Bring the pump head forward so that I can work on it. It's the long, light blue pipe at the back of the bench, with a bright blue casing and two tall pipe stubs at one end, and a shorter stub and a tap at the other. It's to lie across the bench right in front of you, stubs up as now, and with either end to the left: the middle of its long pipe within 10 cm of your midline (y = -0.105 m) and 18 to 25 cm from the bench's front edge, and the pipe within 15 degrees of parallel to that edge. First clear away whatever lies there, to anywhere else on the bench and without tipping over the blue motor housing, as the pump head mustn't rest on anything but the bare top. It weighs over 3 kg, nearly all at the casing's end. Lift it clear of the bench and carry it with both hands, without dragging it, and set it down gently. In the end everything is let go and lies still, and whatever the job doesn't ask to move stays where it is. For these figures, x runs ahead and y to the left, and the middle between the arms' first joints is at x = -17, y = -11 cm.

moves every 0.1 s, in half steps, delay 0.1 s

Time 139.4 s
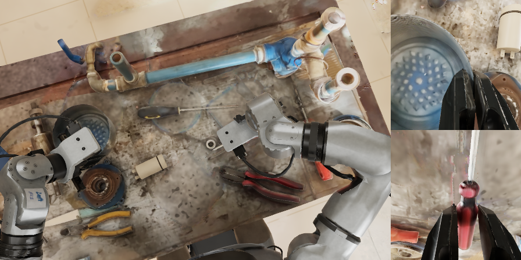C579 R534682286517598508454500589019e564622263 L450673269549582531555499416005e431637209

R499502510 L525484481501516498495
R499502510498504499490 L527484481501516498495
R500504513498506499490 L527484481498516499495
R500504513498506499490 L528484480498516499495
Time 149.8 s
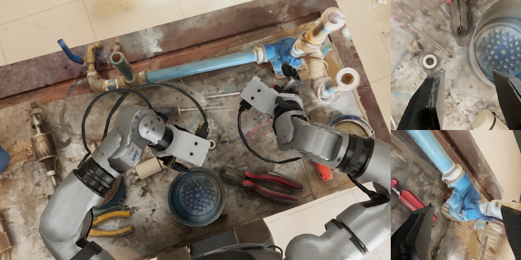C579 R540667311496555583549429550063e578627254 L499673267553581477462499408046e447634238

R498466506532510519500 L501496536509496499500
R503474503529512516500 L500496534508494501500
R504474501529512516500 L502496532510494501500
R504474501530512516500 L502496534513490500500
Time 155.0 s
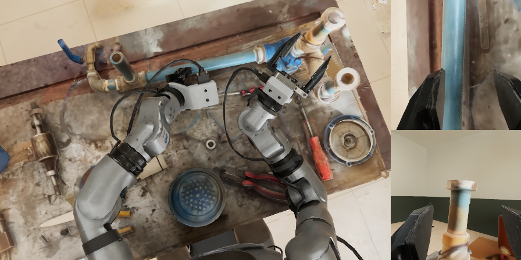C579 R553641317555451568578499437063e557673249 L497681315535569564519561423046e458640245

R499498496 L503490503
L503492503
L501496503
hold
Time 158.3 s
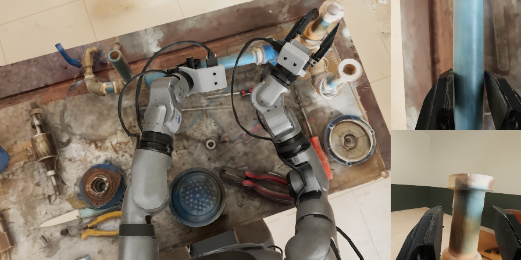C579 R559640330554458573578494438044e556668256 L501684323536573559518556419028e479644249

R505432485524502497490 L496454520517498499490
R503434484525502495490 L493458521517498499490
R503436484524502497490 L494462519515498501490e504486501
R501446484521502499490 L494468517513498500490e508488501
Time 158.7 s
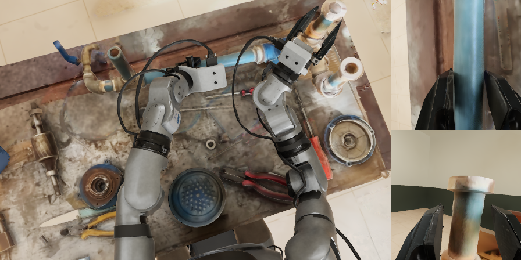C579 R560637330554457572578494438044e556668256 L501681323536571561518559421028e476643249

R502460488515500499490 L494480511506496500490
R502480494508500501490 L493498502
R501492498 L492508499
R500500500 L490508499e506504500
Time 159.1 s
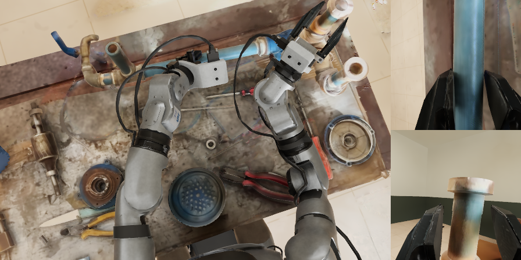C579 R560632329554451569578497437044e556667257 L502677325536567564518563424028e476641249

L489506501
L494506500e506504500
L492504499
L492504499
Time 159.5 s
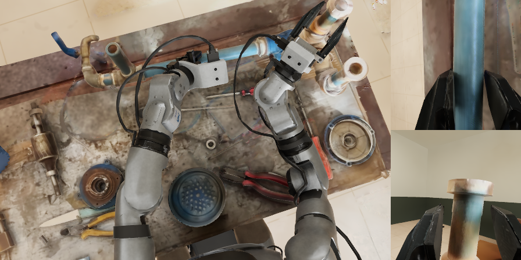C579 R560632329554451569578498437044e556667257 L502677325536568564518563424028e476641249

L494504500e506504500
L494504500e508504501
L494504500
L496504501e506502500
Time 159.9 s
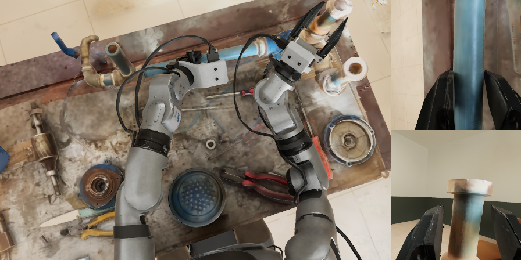C579 R560632329554451569578498437044e556667257 L502678325536568564518562424028e476641249

L496504501e508504501
L493502502
L494502500
L496502501
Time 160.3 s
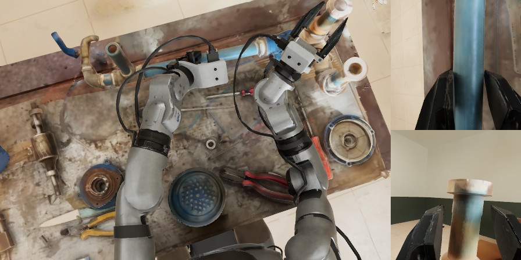C579 R560632329554451568578498437044e556667256 L502678325536568564518562424028e476641249

R504498489 L497500489
R507494477 L500498479
R512492468 L504496470
R517494468 L512496468
R519490466 L515492467
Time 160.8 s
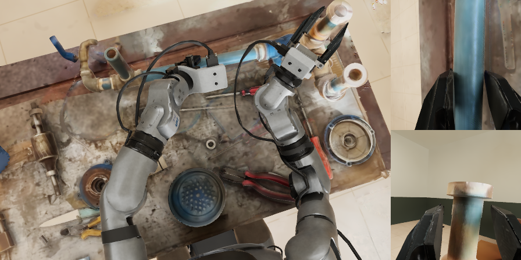C579 R560632326553451569578498438044e557668255 L501678322536568564518562424028e469640248

R519490466 L517490468
R519488466 L514488469
R519490466 L514490471
R520492464 L514492469
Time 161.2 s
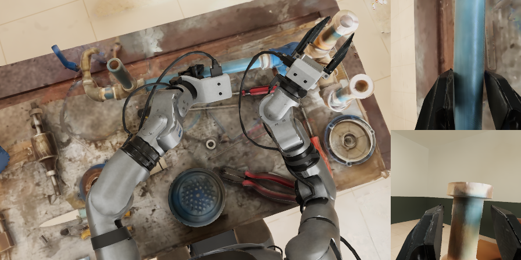C579 R561631321553451569579498438044e560670252 L503677317535569564519562424028e464638247

R521494463 L514492469
R520496464 L517492468
R520494464 L515492467
R522494465 L514490469
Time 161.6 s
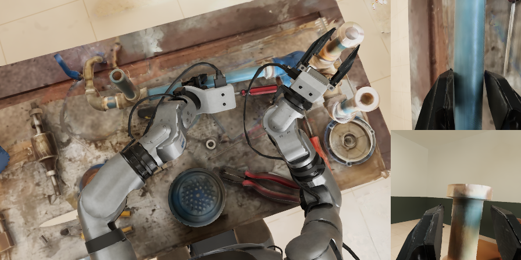C579 R563630315553451569579498438044e564671248 L505677311535569563518561423028e461637246

R522496463 L517490468
R524500466 L516492470501502498490
R520500464 L514492469
R518500464 L511492468503504499490
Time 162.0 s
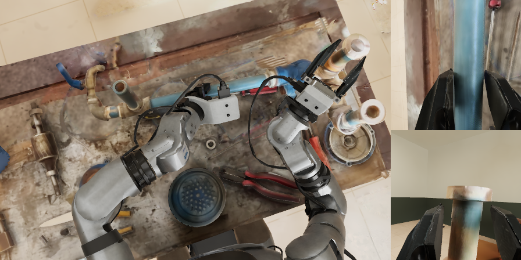C579 R564629309553451569579498439044e566672244 L506676305535569563518561423028e459636245

R518502464497506501490 L511494468
R518504464497506501490 L511496468
R520506464498506499490 L513498466
R516510463498506499490 L509500465
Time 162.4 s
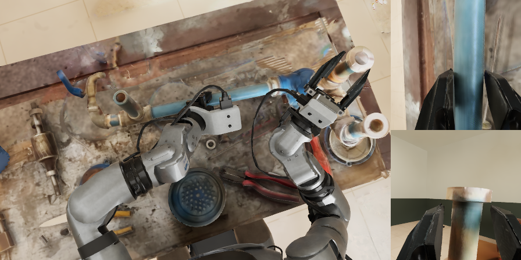C579 R565629303553450569579499439044e568673241 L507676300535569564517562423028e457636244

R514512464498508499490e501514471 L507502466
R507514466496508501490e496514473 L500502468501504496490
R503516465496508501490 L495504469
R506514477496508499490 L499502479
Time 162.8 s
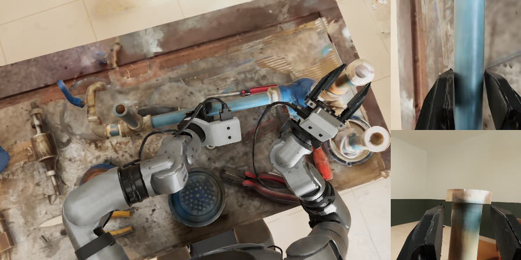C579 R565629298553450568579500438043e569675238 L507677295536569563517562423028e454637243

R504518480496508499490 L494504485
R497526484494508500490 L489506488
R500500500500500500490 L500500500500500500490
R500500500500500500490 L500500500
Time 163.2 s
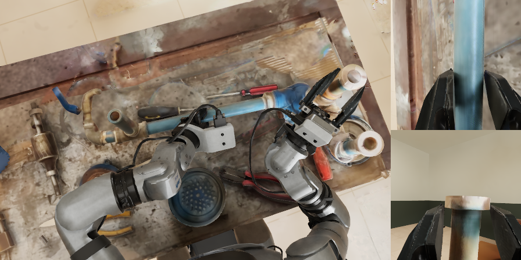C579 R562628297551449569580500441043e568675238 L504678293535569563517561423028e451638241

R516496501 L507500498
R525496506 L509494497
R536496512 L509496497
R534500511496506501490 L513494498
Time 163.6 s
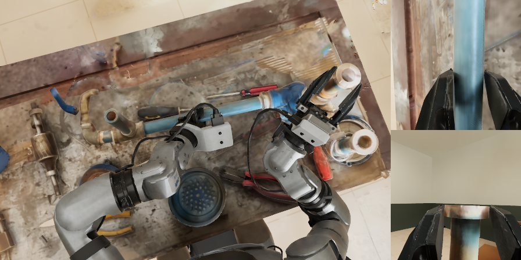C579 R561627297549447569582501443042e568674239 L503679293534570563518561423028e451638241

R535504509495508503490 L512496495
R539500510497510501490 L509500497
R534504507495510503490 L512500495
R543500510495510503490 L514500496
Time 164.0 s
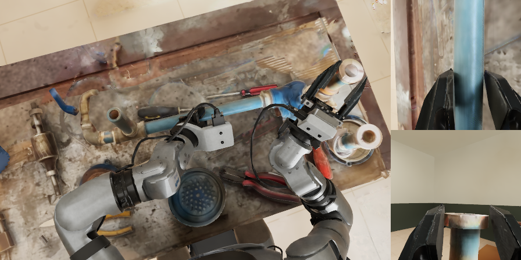C579 R563622297549443566582505443036e569673240 L503678293534570563517561423028e451638241

R529552539470504501470 L515494499501504496490
R520578555458502499489 L517488499504504495490
R514582549458502501500 L519486500506504496490
R508584547458502501500 L521486500506506494490
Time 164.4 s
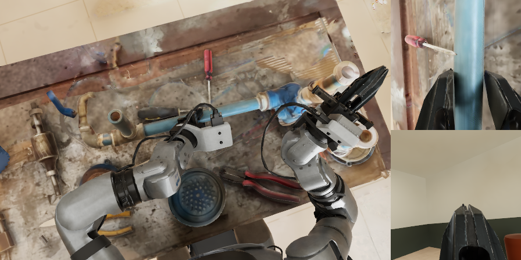C579 R568614294552436556580513441000e571671242 L502680292532572561518559421028e452638242

R507584544458500501500 L523482501508508494490
R507582544458500501500 L522482503508508494490
R507582544458500501500 L520482502506506494490
R506564533468502500500 L518484502504506493490
